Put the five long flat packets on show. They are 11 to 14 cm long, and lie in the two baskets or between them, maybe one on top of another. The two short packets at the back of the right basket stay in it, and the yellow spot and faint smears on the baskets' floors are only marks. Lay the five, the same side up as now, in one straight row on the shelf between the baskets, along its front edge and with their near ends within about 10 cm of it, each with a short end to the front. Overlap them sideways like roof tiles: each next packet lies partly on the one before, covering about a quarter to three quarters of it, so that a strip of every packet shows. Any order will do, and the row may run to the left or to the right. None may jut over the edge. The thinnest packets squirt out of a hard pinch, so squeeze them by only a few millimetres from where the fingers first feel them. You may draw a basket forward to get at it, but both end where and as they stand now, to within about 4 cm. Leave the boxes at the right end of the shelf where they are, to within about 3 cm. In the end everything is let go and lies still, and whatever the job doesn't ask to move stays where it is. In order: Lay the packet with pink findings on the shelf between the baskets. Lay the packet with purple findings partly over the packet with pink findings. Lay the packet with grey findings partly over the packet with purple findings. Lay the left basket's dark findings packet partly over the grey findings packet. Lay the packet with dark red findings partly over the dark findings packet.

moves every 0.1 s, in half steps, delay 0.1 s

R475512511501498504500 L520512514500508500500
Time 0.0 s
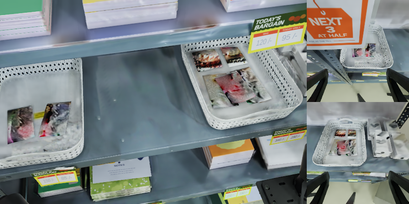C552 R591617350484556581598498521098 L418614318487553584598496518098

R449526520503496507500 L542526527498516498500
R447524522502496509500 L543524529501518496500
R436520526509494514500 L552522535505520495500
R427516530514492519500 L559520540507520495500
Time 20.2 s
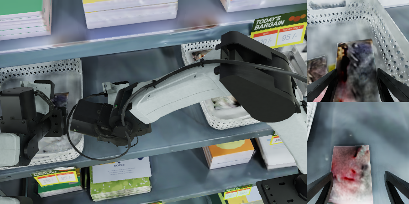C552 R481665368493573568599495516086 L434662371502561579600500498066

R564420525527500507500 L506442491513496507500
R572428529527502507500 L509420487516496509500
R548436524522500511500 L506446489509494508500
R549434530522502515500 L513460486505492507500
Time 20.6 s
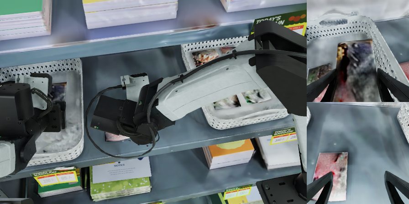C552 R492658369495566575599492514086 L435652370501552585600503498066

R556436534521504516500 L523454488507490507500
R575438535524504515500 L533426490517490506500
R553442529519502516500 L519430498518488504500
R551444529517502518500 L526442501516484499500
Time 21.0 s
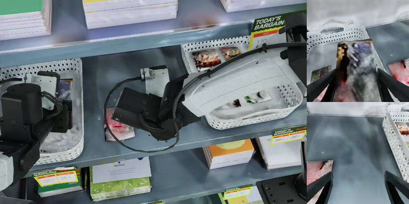C552 R503653373495560580599493511086 L441645368500547588600507496066

R555448529516504520500 L543458500513484498500
R575450533516504520500 L564454498515486497500
R556454527515504517500 L540456504515482495500
R554456527513502519500 L535468507510476492500
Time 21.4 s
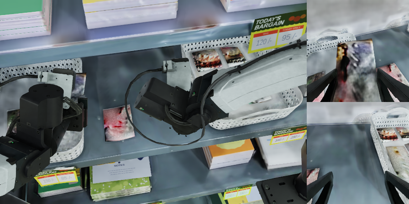C552 R514649377495555583600497508086 L451640366501542591599509494066

R556460527510502520500 L545480507506476489500
R578466530508502520500 L568484507505478487500
R553468523506500520500 L549482508504480489500
R547474520502496519500 L541498510498476487500
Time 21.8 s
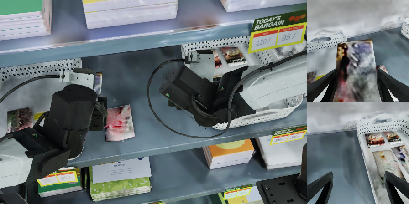C552 R526646382498552586600501502086 L462640365499542591600509497066

R549484520497494516500 L543508511491474486500
R569490524495496515500 L559530510482474488500
R546486515497494514500 L544528503484480491500
R533494511492488509500 L534540503483476494500
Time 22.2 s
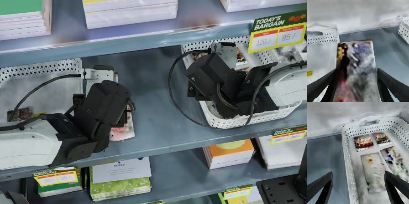C552 R538645386500553585600504497086 L471642367495548587600504503066

R531504510487482504500 L530552504480474498500
R549512512482484500500 L543568509477474502500
R534510503486482499500 L530554504484480501500
R520520492484474499500 L520556504485480503500
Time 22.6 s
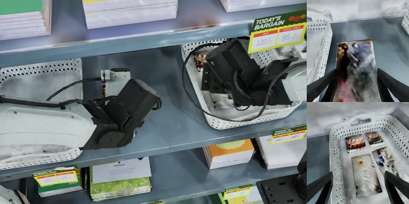C552 R546645389501558581600504496086 L478651369489558581599503511066

R511530486482470496500 L517558506487482504500
R515532487482470496500 L527564509485482505500
R509526487484470499500 L524562505486486507500
R496512489491474502500 L515540499491490504500
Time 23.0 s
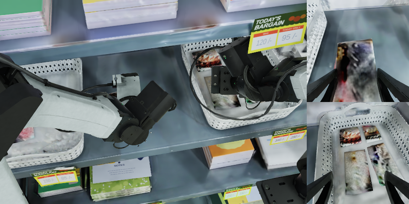C552 R551650389498566575600499503086 L482660371483564575598505518066

R489516485493470503500 L507532493493492505500
R485520483495466503500 L502528492493494503500
R487522483495466503500 L501532494493496505500
R482512488501468506500 L501532494493498505500
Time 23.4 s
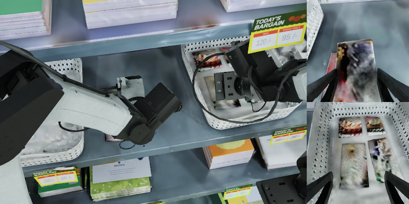C552 R553655387495572569599496512086 L483663371481566573598505521066

R476500495504472511500 L501528494495498505500
R476492499508478512500 L501528496495498503500
R477484504509482514500 L501530496
R477482504511486515500 L500532498
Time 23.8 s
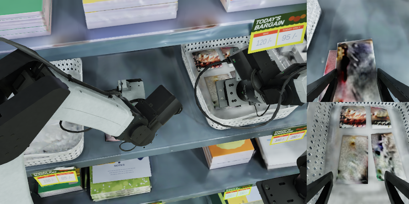C552 R553658385491575565598494520086 L483666370481568571598506520066

R479482504511488515500 L501534496497496504500
R481480504512490513500 L499528496
R481480504512490513500 L497524495
R482480507510492512500 L499518496
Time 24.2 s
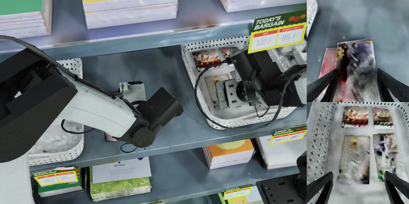C552 R552658385488574566597496522086 L484668370481569570598506520066

R487486505506494509500 L499516496
R491492504503496505500 L499516496
R498496502 L499516496
R500500500 L496512497
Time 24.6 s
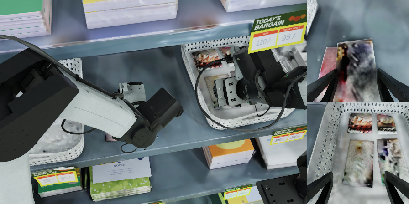C552 R550656386483571568597499525086 L484669370481569570598506521066

L498504500
hold
hold
hold
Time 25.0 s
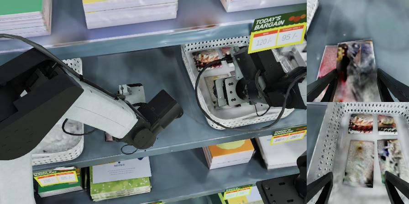C552 R550656386482571568597499526086 L483670370480569570597507522066

hold
hold
hold
L498500500498500502516
